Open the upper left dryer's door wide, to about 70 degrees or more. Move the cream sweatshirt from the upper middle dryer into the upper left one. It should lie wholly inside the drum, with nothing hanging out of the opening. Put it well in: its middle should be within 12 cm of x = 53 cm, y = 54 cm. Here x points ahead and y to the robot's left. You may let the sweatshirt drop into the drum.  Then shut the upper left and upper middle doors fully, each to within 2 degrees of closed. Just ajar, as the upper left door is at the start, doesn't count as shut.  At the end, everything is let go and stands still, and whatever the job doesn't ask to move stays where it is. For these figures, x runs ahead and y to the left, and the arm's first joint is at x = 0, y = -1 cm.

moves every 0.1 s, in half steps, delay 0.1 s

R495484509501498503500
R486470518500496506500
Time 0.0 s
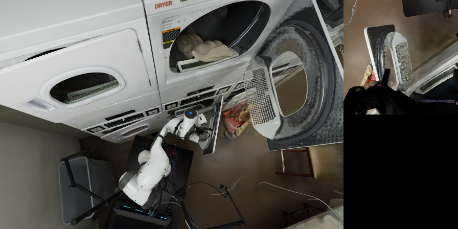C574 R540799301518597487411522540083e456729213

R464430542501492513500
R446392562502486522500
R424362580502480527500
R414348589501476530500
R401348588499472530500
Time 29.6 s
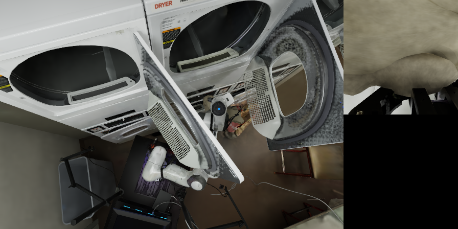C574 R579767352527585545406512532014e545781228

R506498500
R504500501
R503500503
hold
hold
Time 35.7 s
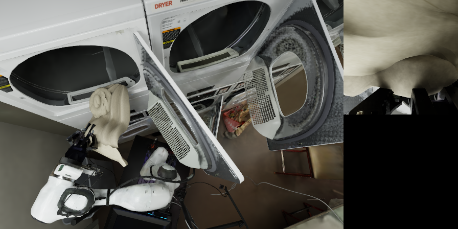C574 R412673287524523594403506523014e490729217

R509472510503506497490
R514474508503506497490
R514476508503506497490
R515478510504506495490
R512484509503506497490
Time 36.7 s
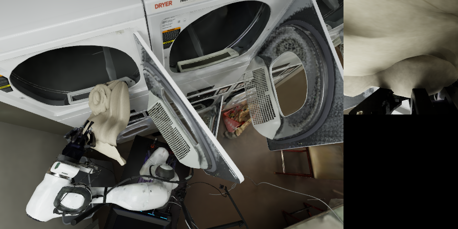C574 R413669288527521594404507526014e486728218

hold
R493494508
R485486516
R462472547501496503490
R442460576502494505490
R422458613499490508490
R412460642494488510490
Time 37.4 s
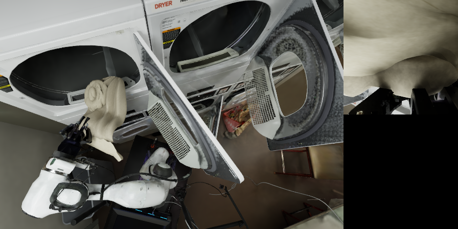C574 R408665294525520595403505524014e482727221

R408470659491484512490
R408476664489484511490
R411486663489482511490
R412494659490482509490
R415502658490482509490
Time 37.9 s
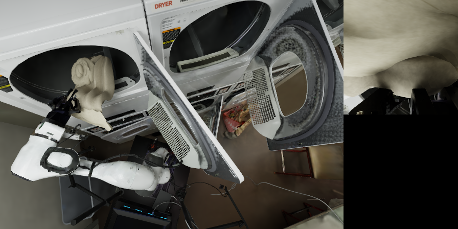C574 R393660324517524596401502517014e469722234

R417510657490480509490
R421518658491480507490
R425522660492482505490
R430532657492484505490
R432538658492484505490
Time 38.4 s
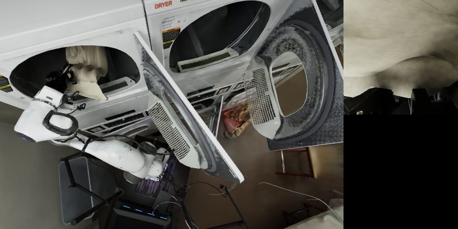C574 R382663355510526596401502510014e457723249

R433552654492484505490
R437560651492484505490
R440576642490486505490
R441586634487488506490
R445596618484490507490
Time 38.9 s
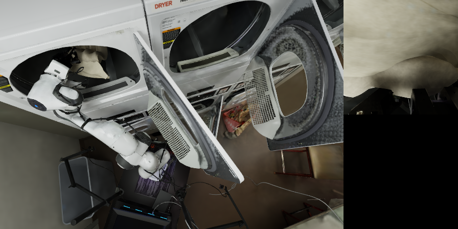C574 R374675386506530595400504505014e447727265

R445600607483490506490
R450590584484490507490
R453576565486490508490
R461552539488492508490
R467532519490492509490
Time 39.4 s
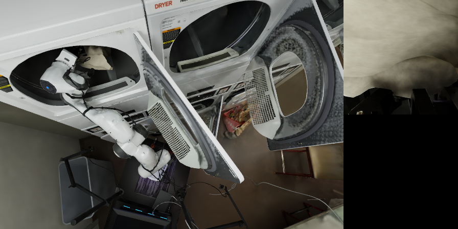C574 R369695407505538592400506503014e441734277

R470512501495494509490
R473500492496494509490
R475496486497494507490
R476496484497494507490
R474498484497494507490
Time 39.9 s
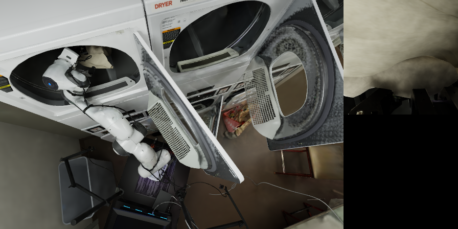C574 R368698410504540592400505503014e439736280

R474498484497494507490
R478498485497494507490
R485498490498496506490
R493500495
hold
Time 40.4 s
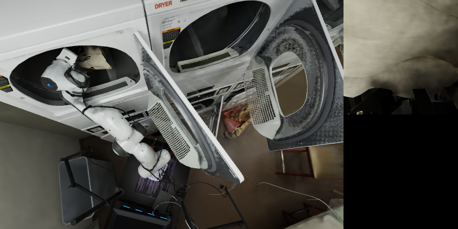C574 R365697408500541591400502499014e438736279

hold
R504500501500502500533
R502500501500500500533
R501502498500500500533
R501510498497502497524
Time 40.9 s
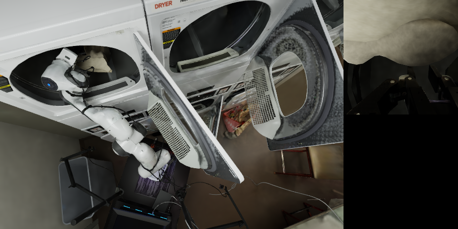C574 R365696408500540592400501499027e438736279

R501516498497502497515
R501516498497502497507
R503516499
R503514499
R503512499
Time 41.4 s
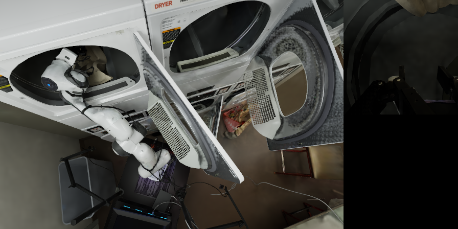C574 R364696408500540591400501499047e438736279

R503506499
hold
hold
hold
R503492486498500499500
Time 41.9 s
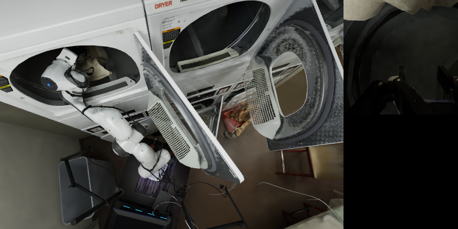C574 R365698408500542591400502500047e438736279

R506486472
R515470435493502502500
R521454401489502500500
R532442362485502501500
R537438338483500500500
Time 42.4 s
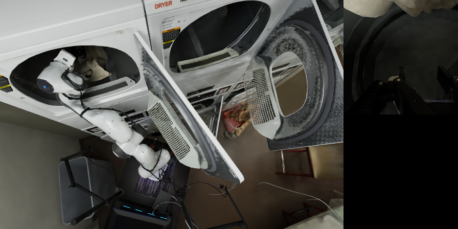C574 R366694401502544590400502501047e439734276

R544444326483498500500
R549452324481498499500
R555462326481498499500
R556468329484496498500
R559472332486496499500
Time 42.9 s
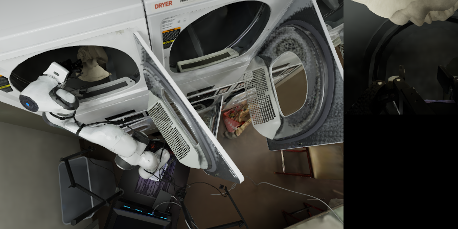C574 R375681369504552585400502503047e446727262

R563474333488496498500
R567476335490498498500
R568476336492498499500
R572480337
R574482338
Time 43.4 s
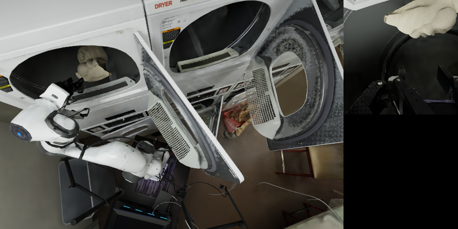C574 R388673338504557582400503503047e457723247

R576488345498500499500
R574492349
R563500372502502501500
R551504391
R534508425
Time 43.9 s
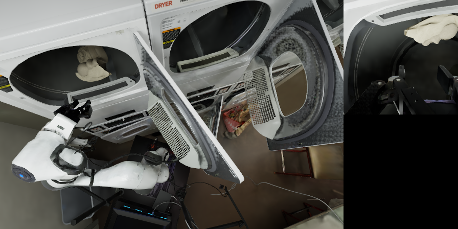C574 R403668310504557582400504502047e469722234

R520512450
R504512474
R494514489
R487512495
R486512497
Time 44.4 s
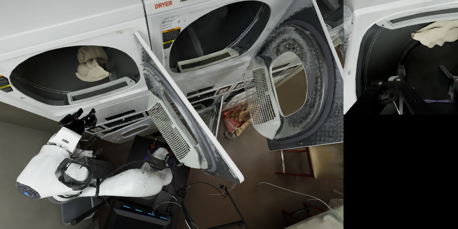C574 R408668302506556583400505503047e474723229

R486510497e498502489
R486508497
R490504498
R494500500
R495496502
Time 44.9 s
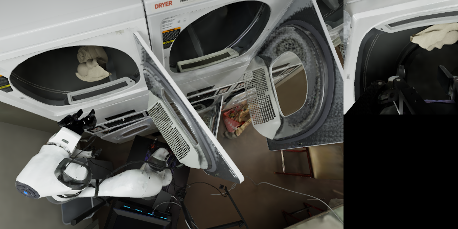C574 R407670301505558582400504504047e474723229

R497496503
R497496501
hold
hold
hold
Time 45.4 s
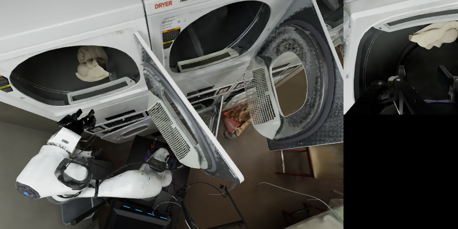C574 R406670301505557582400503504047e474723228

hold
R492508486497494497500
R484516470491488495500
R466534429482472486489
R454548392472458478489
R456556354467444470482
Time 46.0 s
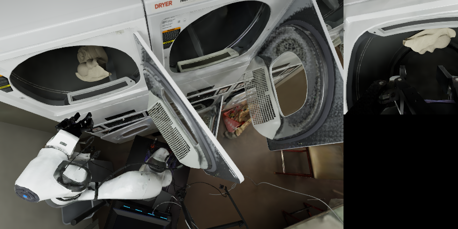C574 R402673296500560580400505496040e474724227

R462552333466434467490
R482540321470428467481
R498530319473424466490
R526514319481422467482
R548502321488420470491e509504488
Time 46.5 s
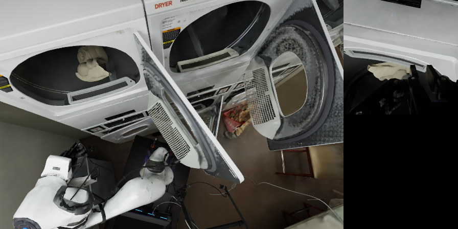C574 R396683264484574565412519456015e476724226

R574488331499424476485e527508480
R597476340505426483493
R621468354515432489494
R636462366519436495500
R649460382524442499500
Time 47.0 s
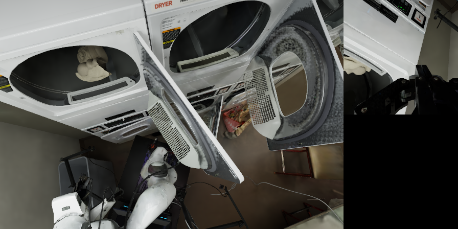C574 R409680231464575556442529424000e483727221

R657460394527446502500
R666464410529452507500e577534479
R672464423532456510500e579538479
R679468437534460513500
R684470447534464518500
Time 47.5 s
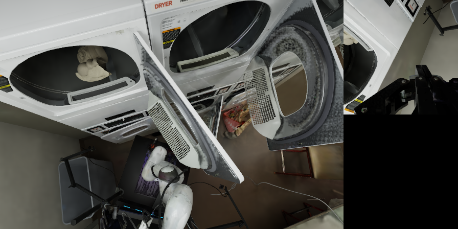C574 R438674209442561555464542416000e498733216

R689476462533468519500
R691478473534472522500
R694480492533476526500
R694480503532480528500
R695484516531484531500
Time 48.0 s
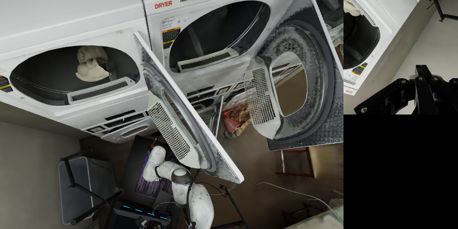C574 R472672197424539553473554421000e515744214

R696486527528486532500e575564516
R694492541525490535500e576568521
R695496555522494537500
R692504570518496537500
R689508587514498536500
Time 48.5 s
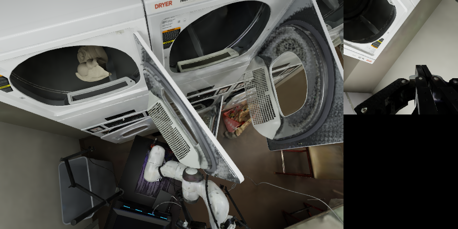C574 R508672196414511550466560428000e529757216

R683512610506502534500
R674514626501504535500
R655512646493504534500
R641514660488506532500
R611512678477506525500
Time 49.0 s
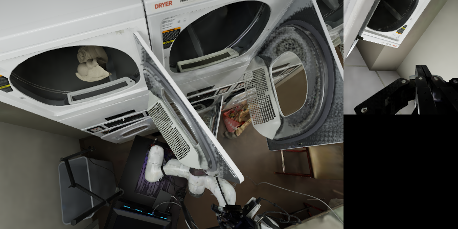C574 R541677209414487550451551429000e539770222

R587508691470508523500
R548502686461508517500
R517498676456508513500
R494496637458506507500
R482496602466504504500
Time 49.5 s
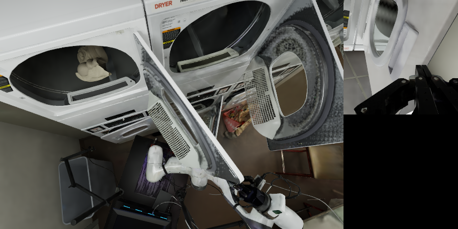C574 R555679236418485555444530423000e544776231

R486498570476504501500
R492498553485504501500e503500510
R499500547489504500500
R502500544491502501500
R499502540492500499500
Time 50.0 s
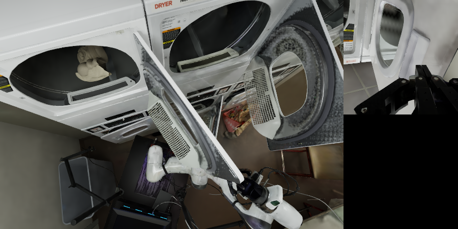C574 R553679241419489558442522422000e544776233

R498500538494498500500
R498500533
R496498522
R498498512
hold
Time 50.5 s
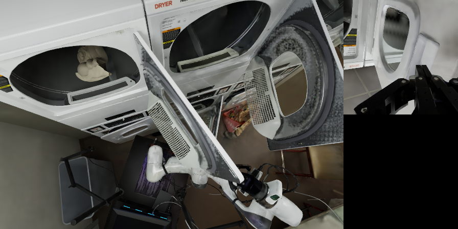C574 R553679246419491558442519421000e545776234

hold
hold
R500500496
R490502498492502499500
R479502498486502499500
R455502484474504496500
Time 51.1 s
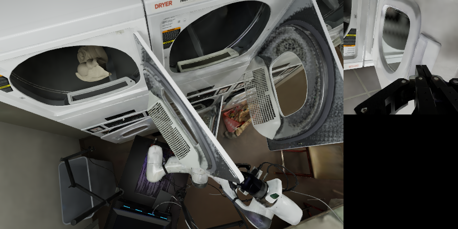C574 R553679247419491557442519421000e545776234

R432504471464506494500
R414504456461506491500
R407502447461506489500
R403502445465504486500
R397502440467502485500
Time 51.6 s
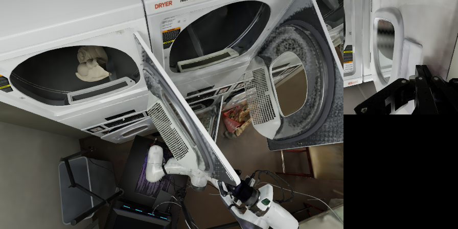C574 R541679241421504561440506420000e543773230

R375502436467498481500
R355502431466498476500
R334502431468494472500
R320502432469492469500
R315506441473488466500
